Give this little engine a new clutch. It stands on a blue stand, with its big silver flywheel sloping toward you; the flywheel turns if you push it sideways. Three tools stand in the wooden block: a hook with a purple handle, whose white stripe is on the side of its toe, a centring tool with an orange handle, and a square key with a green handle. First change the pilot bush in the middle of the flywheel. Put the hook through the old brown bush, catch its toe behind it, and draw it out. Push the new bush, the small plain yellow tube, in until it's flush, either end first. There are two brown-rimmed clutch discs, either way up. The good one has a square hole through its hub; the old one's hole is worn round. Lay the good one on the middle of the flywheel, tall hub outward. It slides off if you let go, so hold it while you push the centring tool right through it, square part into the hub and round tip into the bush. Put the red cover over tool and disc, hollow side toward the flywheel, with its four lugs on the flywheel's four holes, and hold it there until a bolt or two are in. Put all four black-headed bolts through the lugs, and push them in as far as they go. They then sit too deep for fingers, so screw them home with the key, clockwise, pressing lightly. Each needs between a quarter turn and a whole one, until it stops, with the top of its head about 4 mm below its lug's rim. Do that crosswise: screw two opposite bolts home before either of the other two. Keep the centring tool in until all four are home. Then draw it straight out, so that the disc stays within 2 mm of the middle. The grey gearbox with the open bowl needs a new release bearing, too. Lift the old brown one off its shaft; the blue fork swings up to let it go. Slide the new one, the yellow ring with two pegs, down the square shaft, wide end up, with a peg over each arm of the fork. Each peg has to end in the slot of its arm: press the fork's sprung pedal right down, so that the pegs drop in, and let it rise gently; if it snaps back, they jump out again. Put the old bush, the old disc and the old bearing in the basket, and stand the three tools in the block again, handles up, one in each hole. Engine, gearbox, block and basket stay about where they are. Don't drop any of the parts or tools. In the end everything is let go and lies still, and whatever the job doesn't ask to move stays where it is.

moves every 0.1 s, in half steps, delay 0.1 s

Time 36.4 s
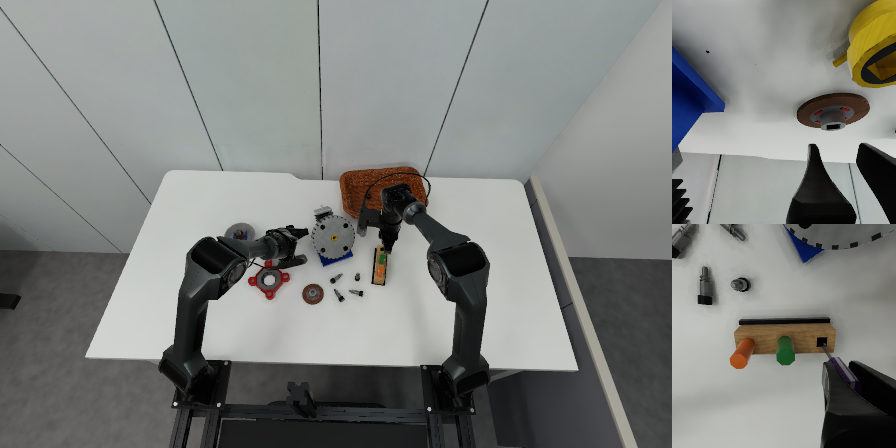C558 R543735375497600497513503599015 L459747392481572566404500472036

R499510502
R499510502
R499514502500502500490
R501512503
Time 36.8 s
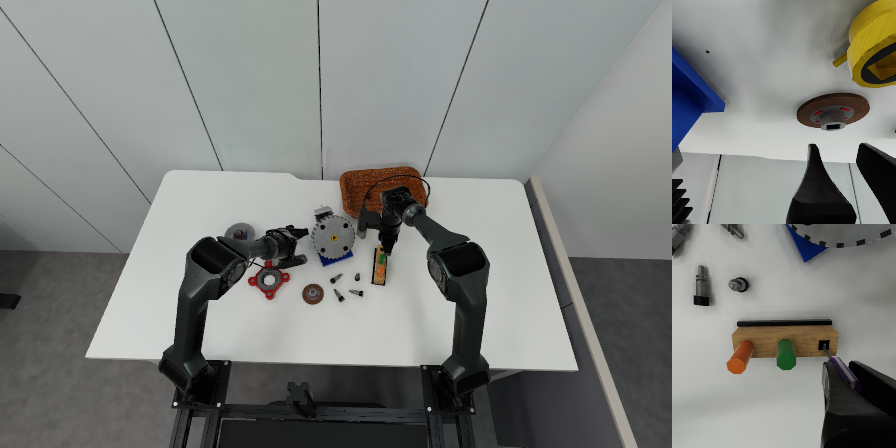C558 R542736375497600498513502599015 L459747392481572566404500472036

R502514501
R500514500
R499512502
R499514502
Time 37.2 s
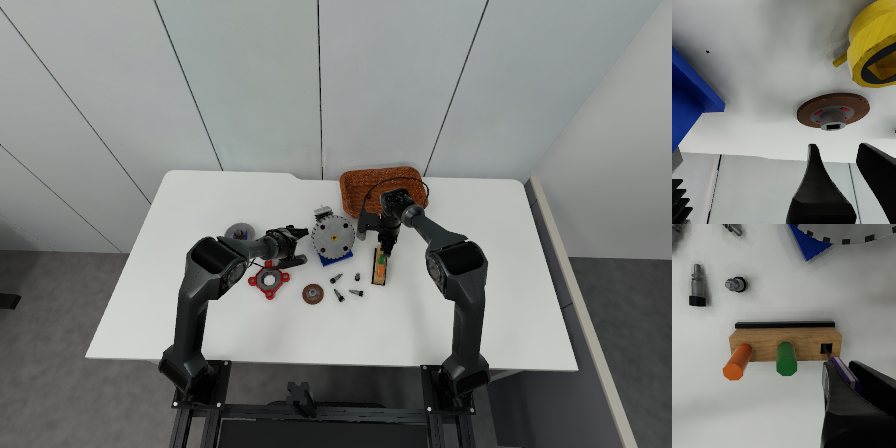C558 R542739375497600498513503599015 L459747392481572566404500472036

R499516502
R500514500
R500514500
R500514500
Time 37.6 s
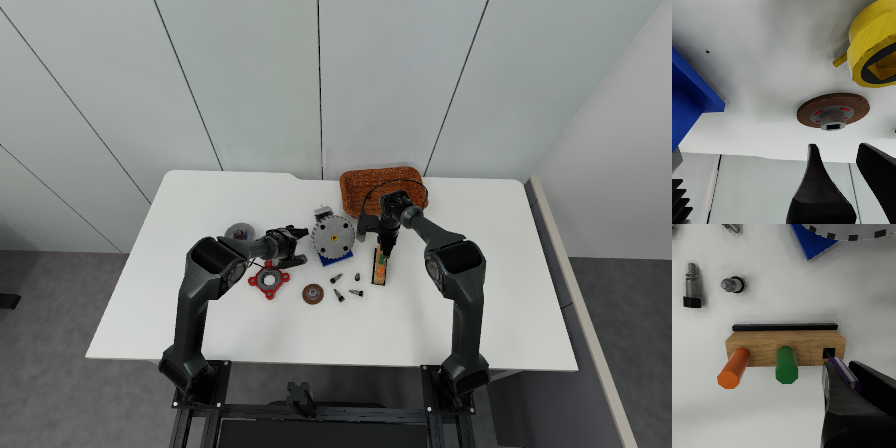C558 R542741375497600498512503599015 L459747392481572566404500472036

R500512500
R499514502
R499514502
R499512502
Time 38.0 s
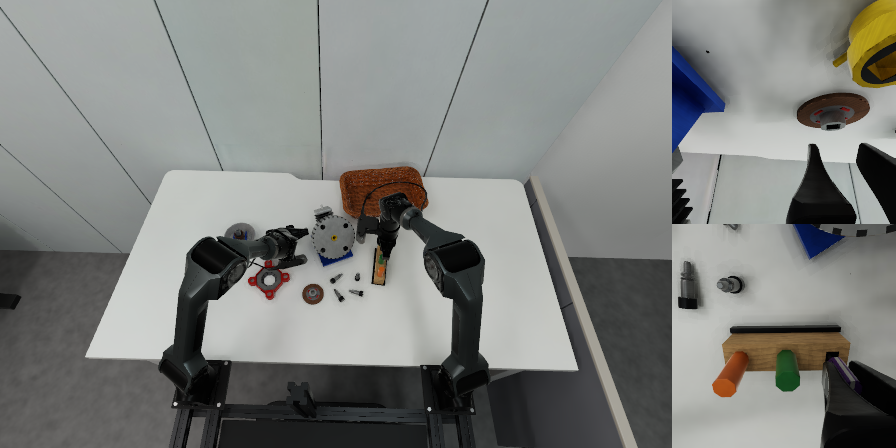C558 R542743375497600498512503599015 L459747392481572566404500472036

R500508500
hold
hold
hold
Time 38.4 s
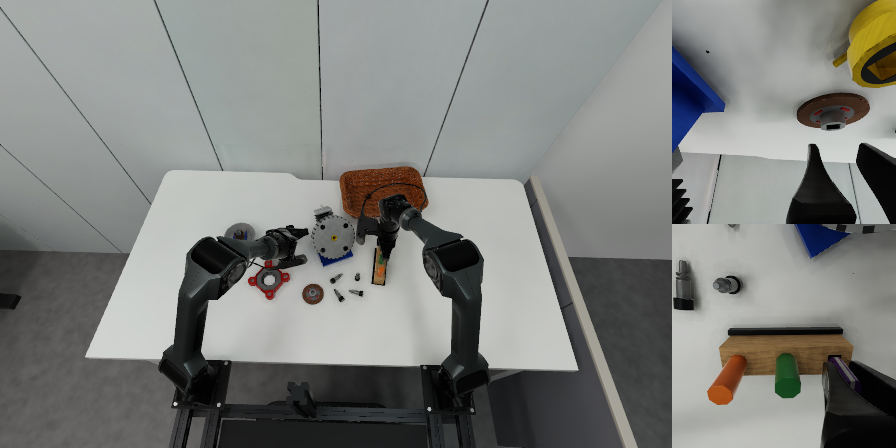C558 R542744375497600498512503599015 L459747392481572566404500472036

hold
L499514502
L497530505
L498538503
L496542502
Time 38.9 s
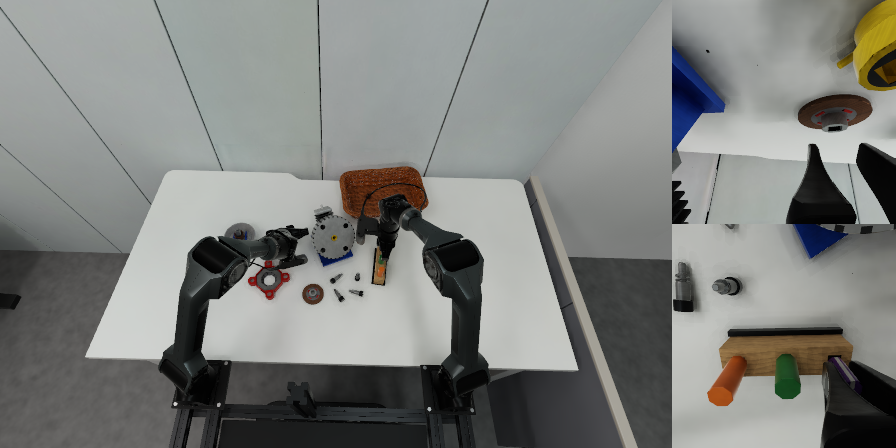C558 R542745375497600498513503599015 L459749393480572567404501471036

L497530501
L497520501
L498514499
L498512499
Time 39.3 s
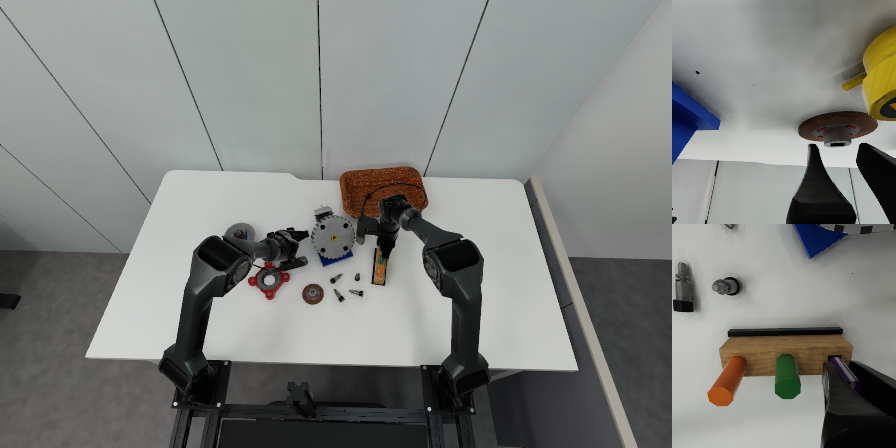C558 R542745375497600498513503599015 L459751393480572567404501471036

L497512498
L497514498
L498512499
L498508499
L498504499
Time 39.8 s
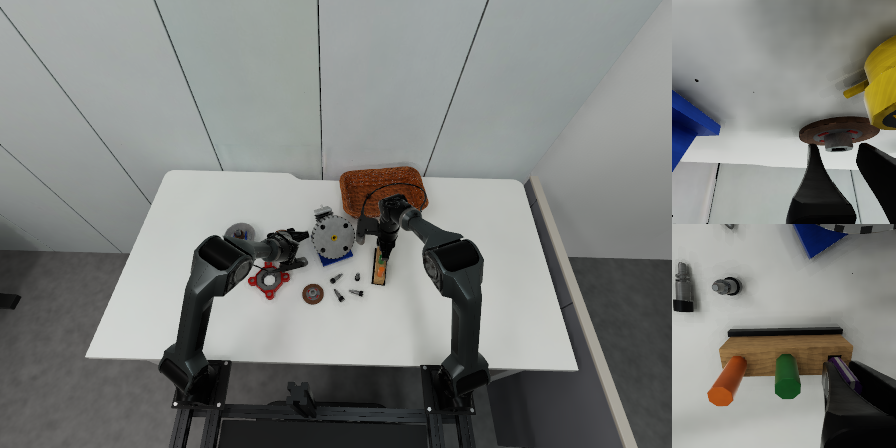C558 R542745375497600498513503599015 L459753393481572566404500472036

hold
hold
hold
hold
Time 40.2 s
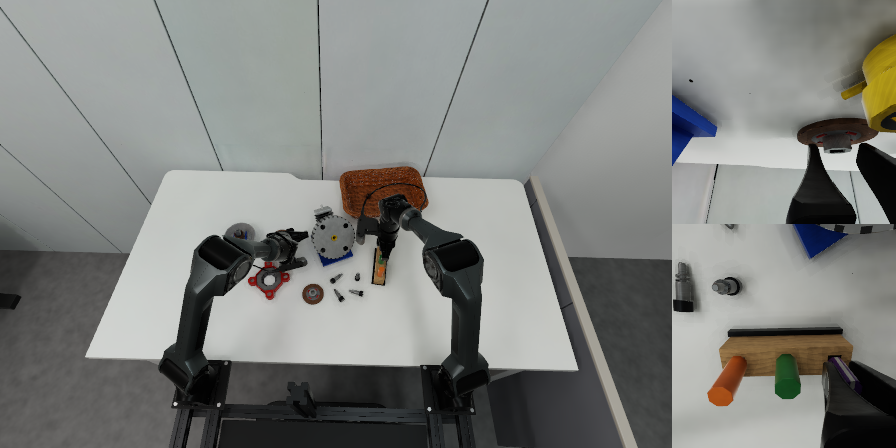C558 R542745375497600498513503599015 L459753393481572566404501471036

hold
R500500500500500500514 L500500500499502502464
R500500500500500500514 L501500498499502502464
R500500500500500500511 L500500500500502500478
L500500500500500500479
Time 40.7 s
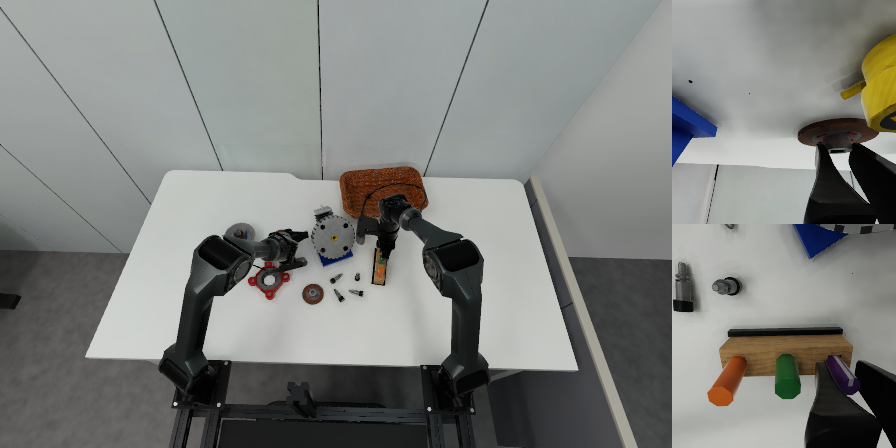C558 R542745375497600498513503599027 L459753393481572566404500472022

L501502498500500500479
L499502497
R499472497 L500470496
R496446495 L499440495
R493422477502498513500 L505418484506478478490
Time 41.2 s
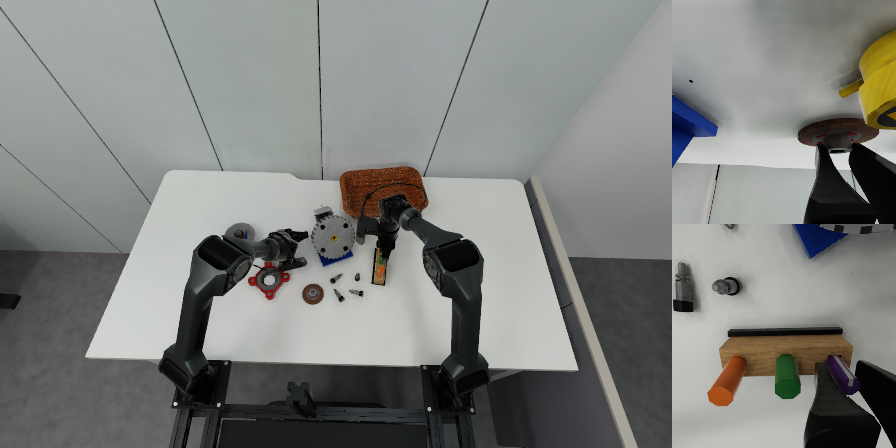C558 R542743375497600497513503599027 L459750393481573566404500473022

R493406461506500525500 L511410474511456453490
R485416431507500543500 L513414459514432432490
R482436408507500555500 L516418449514420420490
R477474408509502559506 L523426444512416412490
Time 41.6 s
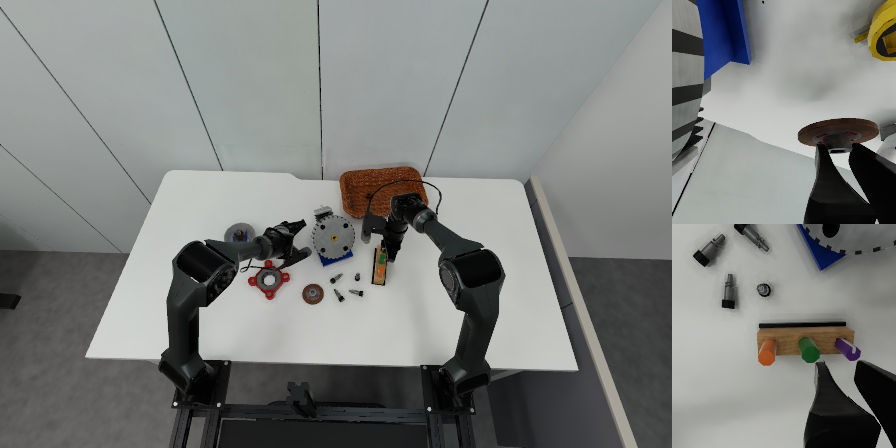C558 R542731364479598499513504599027 L460736388484573566420530447022

R477502417511502557506 L529432443510414411490
R480524451510502538500 L534444450506412411490
R486534480509500519500 L538454459503412409490
R492518502507500509500 L536464466497410410490
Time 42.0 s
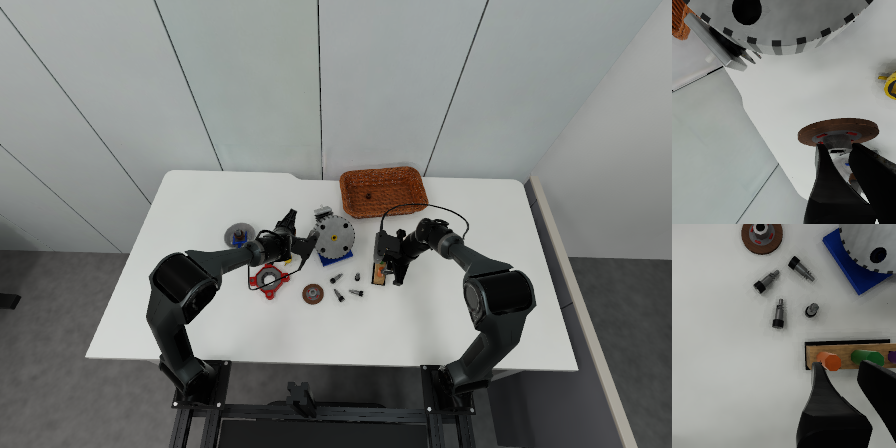C558 R539734353457590502513504599033 L465726380489577563475559423022

R496506507504500505500 L538468471494410411490
R497500505 L546470473493410410490
R496500502 L551468477493410410490
L559466479488410410490
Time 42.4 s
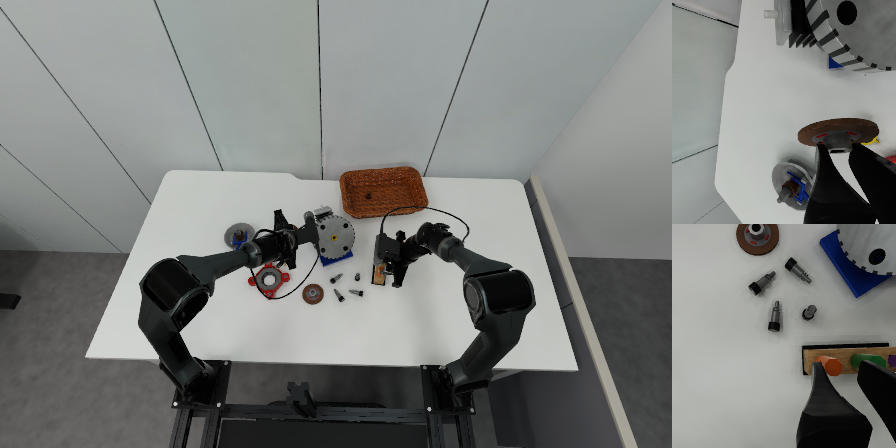C558 R539735354456590505514502599033 L469724375495583555542552425022

L566464478485412410490
L570464479484412409490
L572464480481412410490
L570468483478412411490
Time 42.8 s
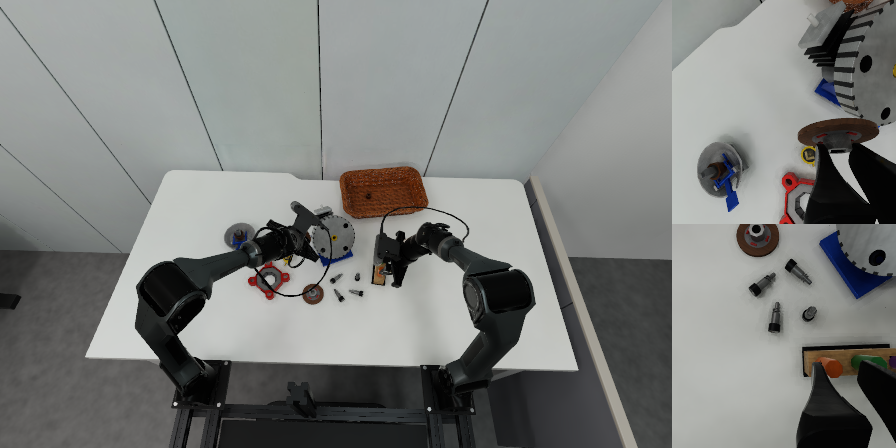C558 R538735354456590504514502599033 L478721371508587548589516457022

L568470487474412410490
L579476488468410416490
L590480488462410422490
L598492495458408425490
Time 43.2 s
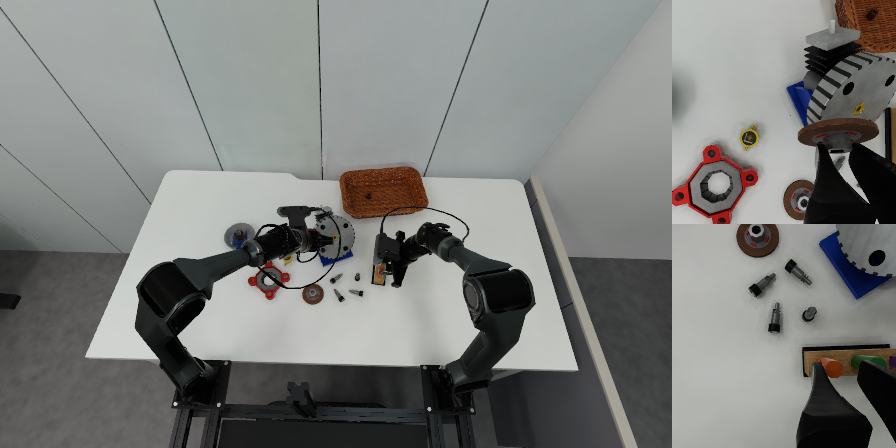C558 R538735354456590504514502599033 L489719369524587542595471508022

L593508499454408429490
L580518505451408434490
L573522510450410436490
L549524519465440456490
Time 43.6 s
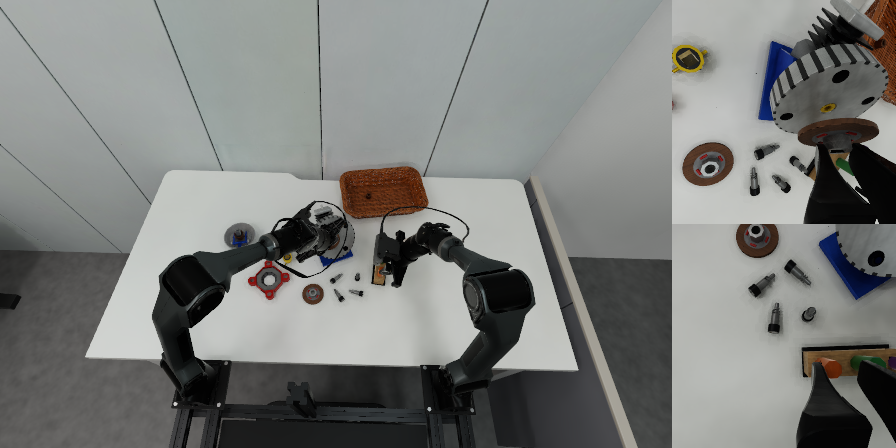C558 R538735354456589505514502599033 L502723369534587535562451561022

L527528530483468474490
L511518532495488488490
L505506531502494492490
L505498524503498495490
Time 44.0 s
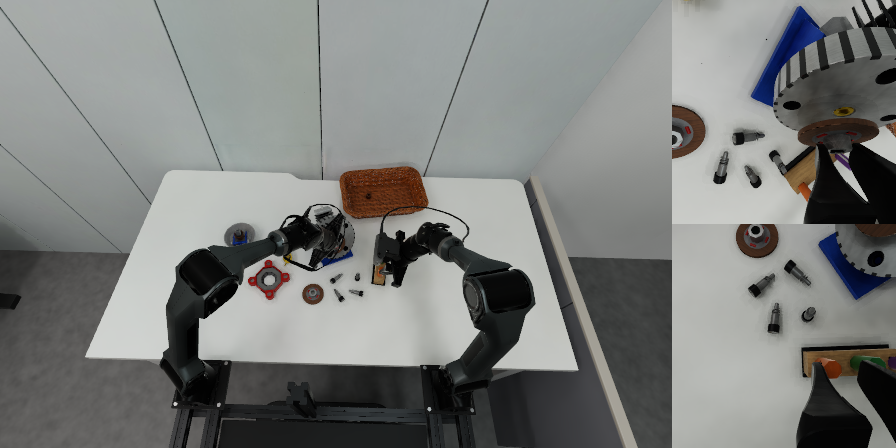C558 R538735354456589505514502599033 L504729372537587532549452573022

L507496520503500495490
L507494516503500495490
L509490512503500495490
L510488511504500493490
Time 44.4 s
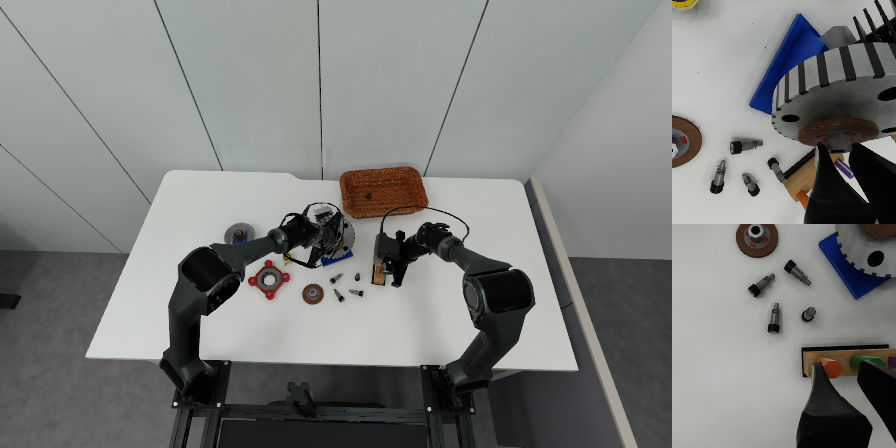C558 R538735354456589505514502599033 L503730373537587532549452573022

L511486509503500495490
L509488508503498495490
L508488507
L506490506
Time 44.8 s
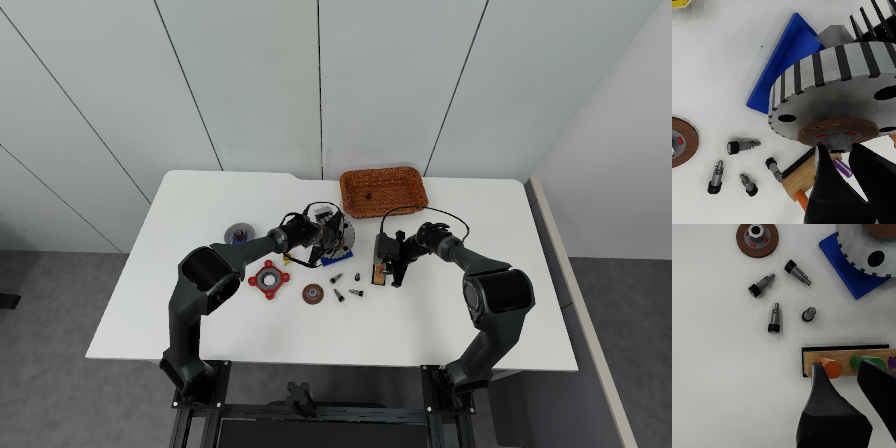C558 R538735354456589505514502599033 L504730374538587533549451573022

L506492506
L504494505
L502496501
hold
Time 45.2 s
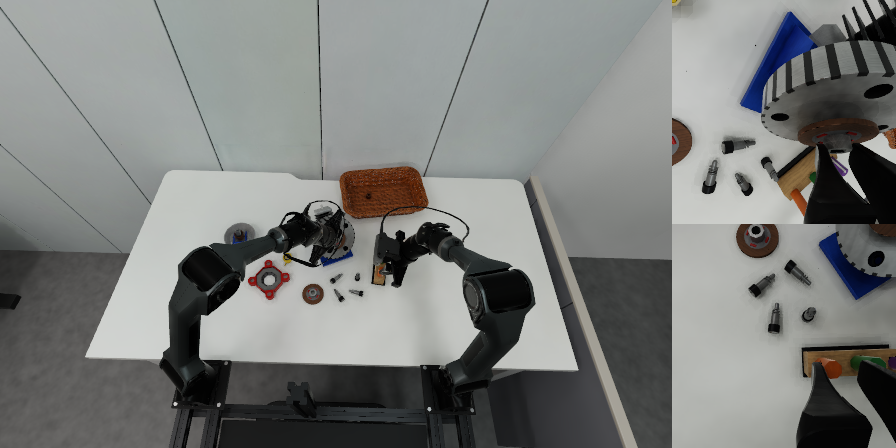C558 R538735354456589505514502599033 L505729375539586534548450573022

hold
hold
R499512497
R500524496
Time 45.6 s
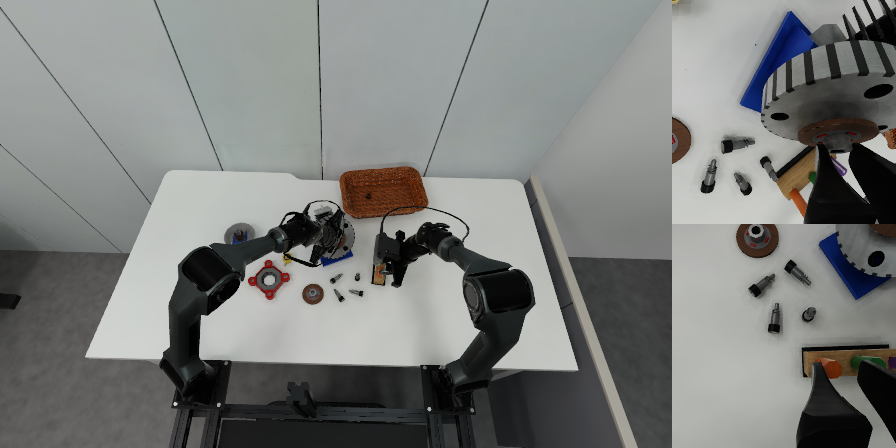C558 R538735354455589504514502599033 L505729375539586534547450573022

R502530497
R502530497
R503520499
R503512499
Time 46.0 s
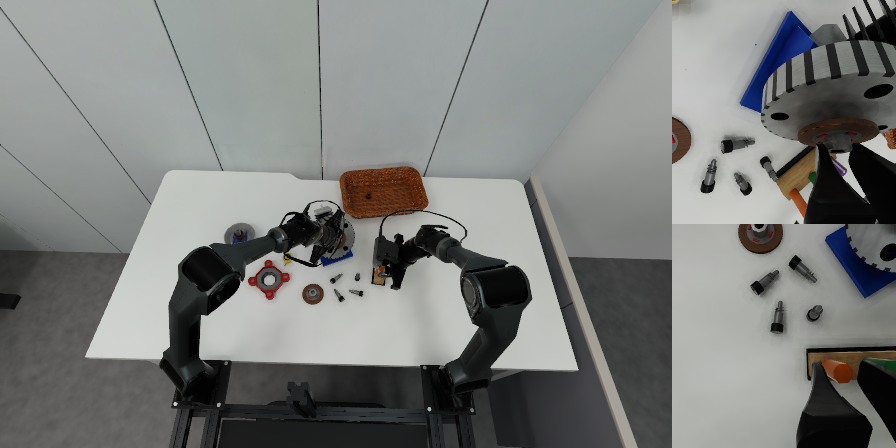C558 R538739354455589504513502599033 L505729375539586534547450573022

R503508499
R504506498
R503504499
hold
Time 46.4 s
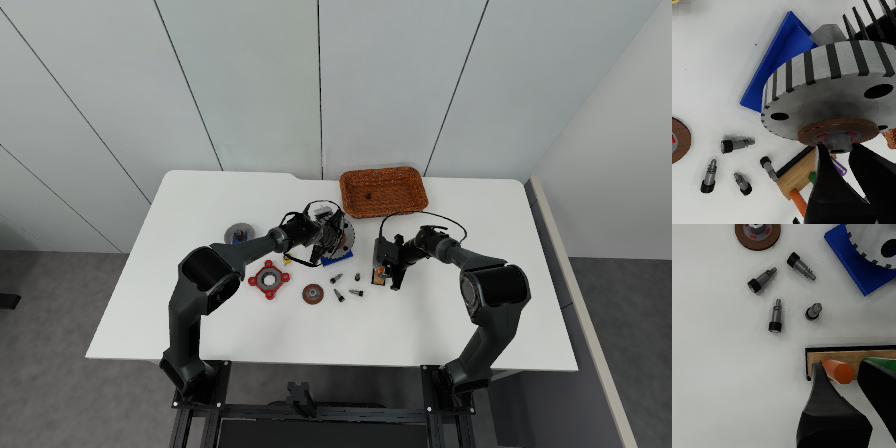C558 R538740354455589504514502599033 L505729375539586534547450573022

hold
hold
R500502500501498498467
R500502500501498498467
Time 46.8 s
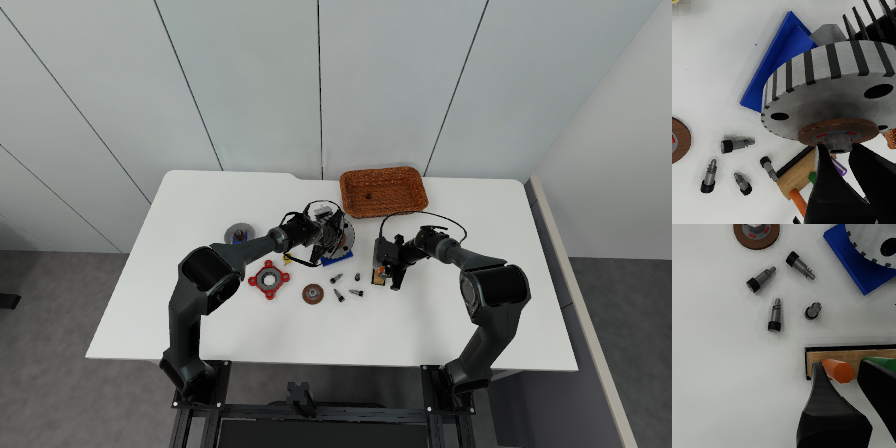C558 R538740354455589505514502599018 L505729375539586534547450573022

R501500498500498500482
R501500498500498500485
R501500498500498500485
R500500500500500500485
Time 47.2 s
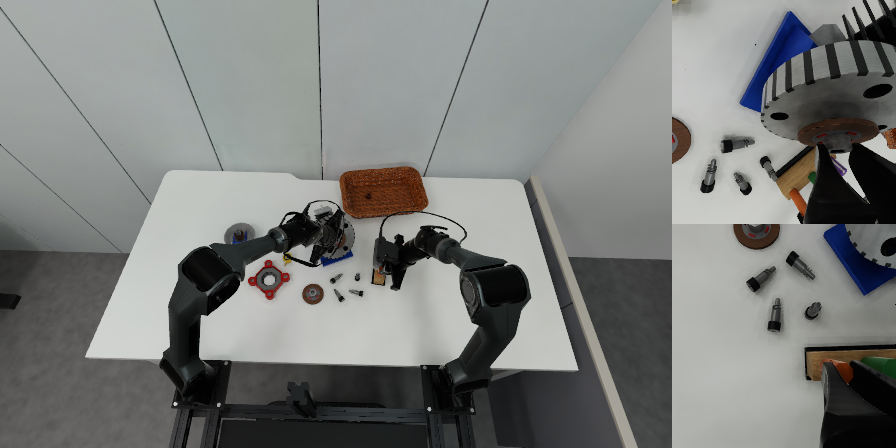C558 R538740354456589505513502599015 L505729375539586534547450573022

R499476497
R499452497500498500490
R498432496
R497420498
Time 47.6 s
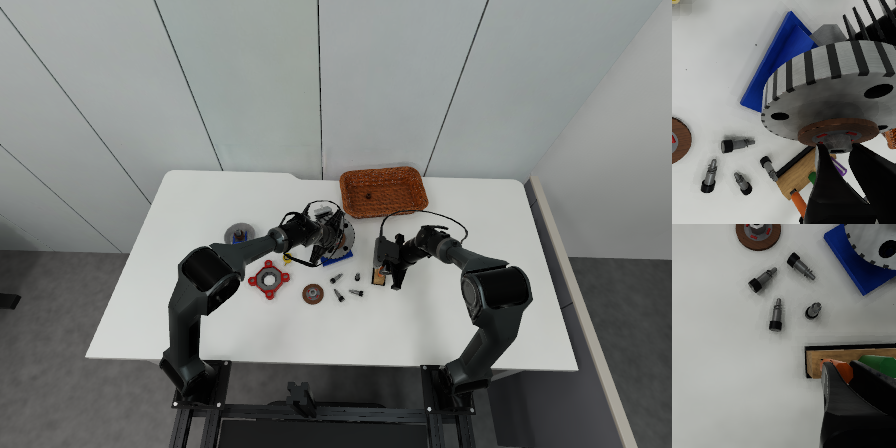C558 R538736353456590504512502599015 L505729375539586534547450573022

R515426506509510493490
R534432513516520484490
R555454525539536477490
R567472537561546471490
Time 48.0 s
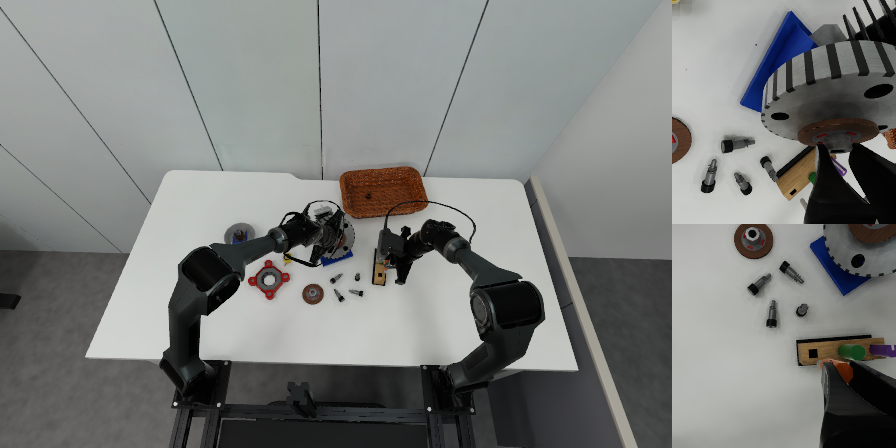C558 R543727354463592513521494598015 L505729375539586534547450573022

R526470543576534485490
R483456545581516501490
R465454535559502509490
R432448532549488519490
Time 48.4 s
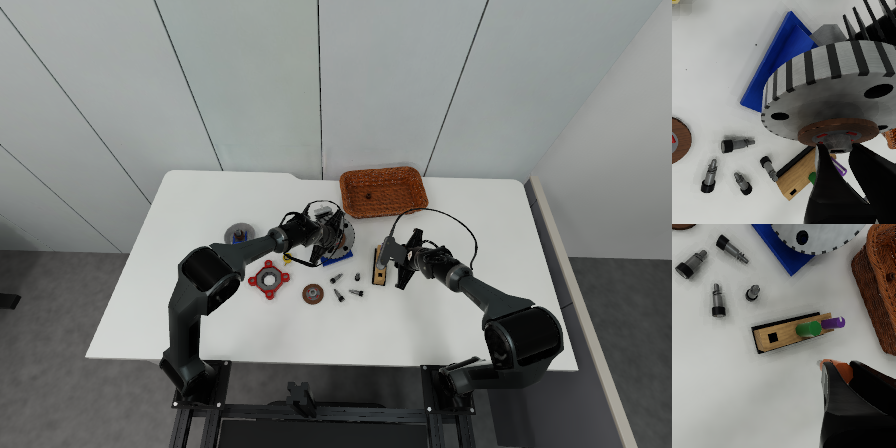C558 R546725360476582551532457585015 L505729375539586534547450573022

R408444530545476526490
R375436512544466535490
R358432493541462538490
R358440473531458539490
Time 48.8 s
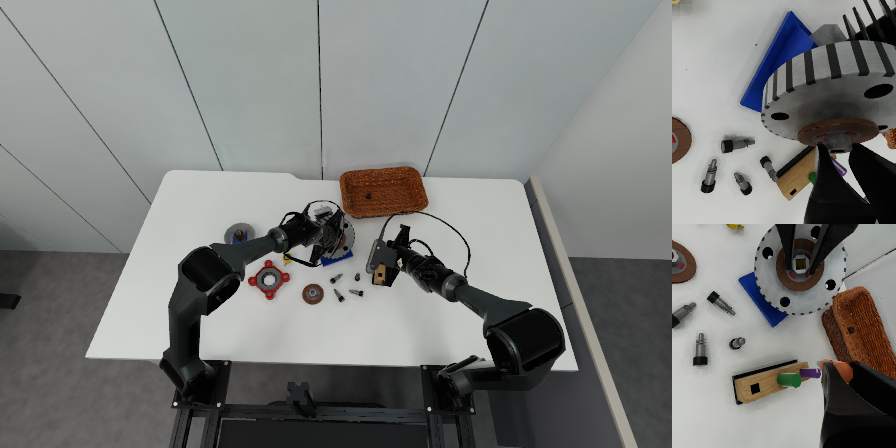C558 R529718362455565561525443578015 L505729375539586534547450573022

R365448460523458539490
R403474480513470529490
R433498503508484518490
R465506516504496509490
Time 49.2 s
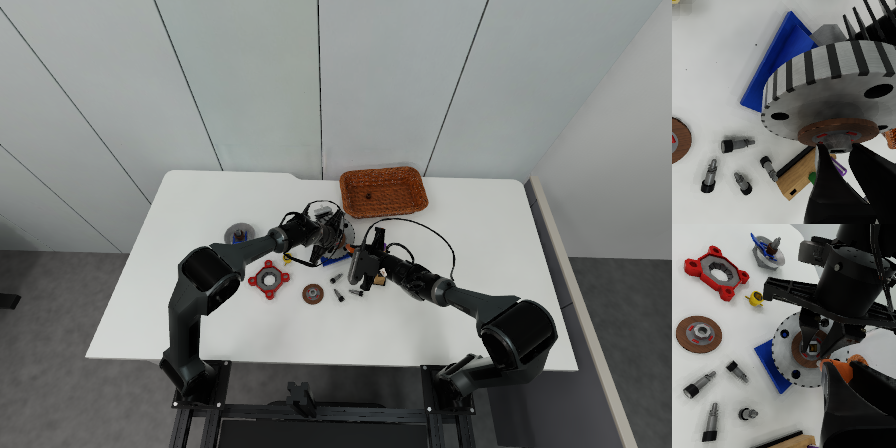C558 R513715359436552556520440578015 L505729375539586534547450573022

R480500523505500507490
R485492521505500507490
R486490520505500507490
R486486515503500506490
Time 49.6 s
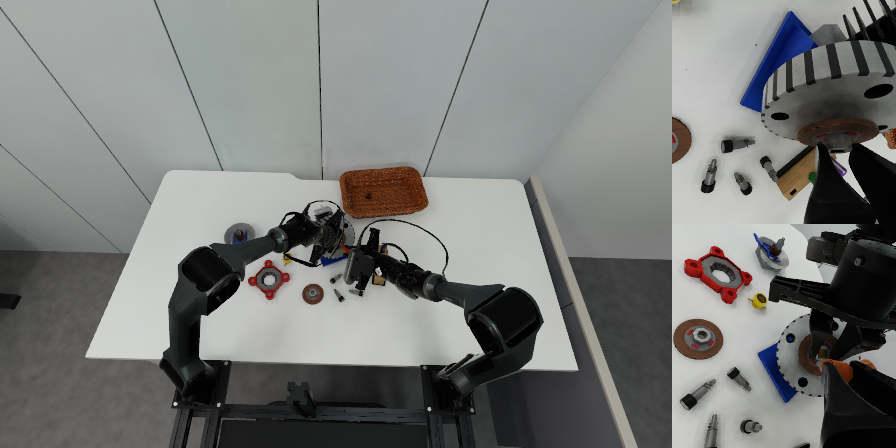C558 R511718360435551556520440578015 L505729375539586534547450573022

R490484513504500505490
R492482509504500505490
R493484508504500505490
R493484508504500505490
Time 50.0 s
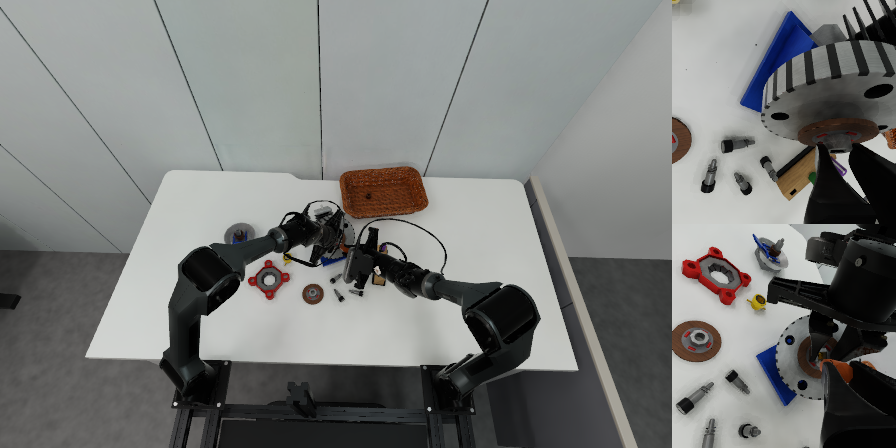C558 R510718361435551556520440578015 L505729375539586534547450573022

R493484508504500505490
R495486509
R497490505
R498494503
hold
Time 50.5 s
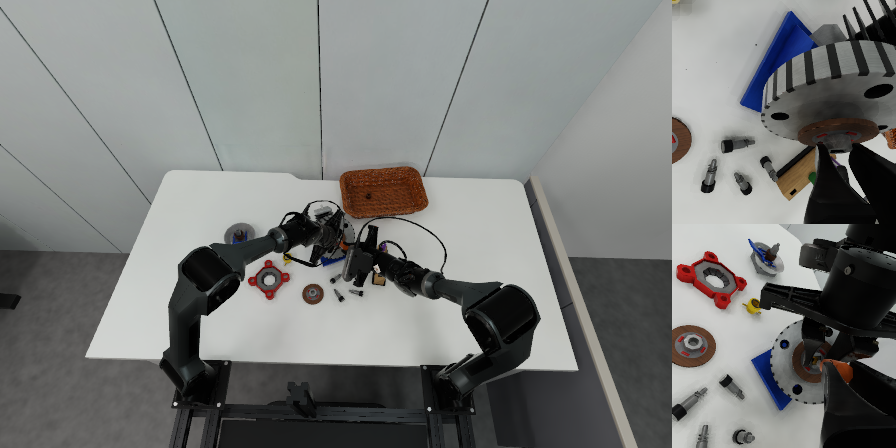C558 R510716362434549557521439576015 L505729375539586534547450573022

hold
hold
hold
R500504500497500501490 L502504501
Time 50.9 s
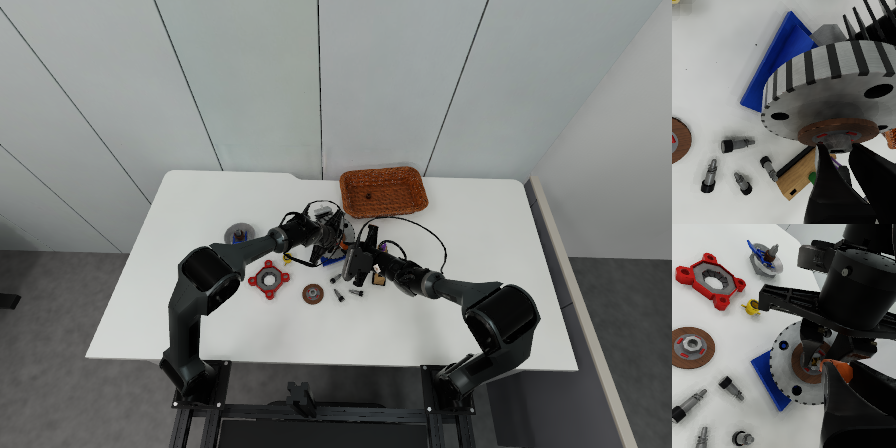C558 R509716362434549557521439577015 L505729375539586534547450573022

R500506500 L501506503501502498490
R498508503 L500506504
R499508506 L498508508
R498508508 L496510511
